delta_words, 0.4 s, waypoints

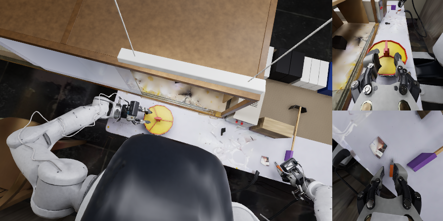R 606 1003 -133, -25 88 39, 85 1 53, 24. L -86 928 129, 96 25 -15, -16 0 -99, 37. Camera 1027, 0 98 18, 100 0 0

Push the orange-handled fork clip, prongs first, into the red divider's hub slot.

R right 23 down 5 near 20 cw 2 open 1 L left 1 tipaway 0 close 1
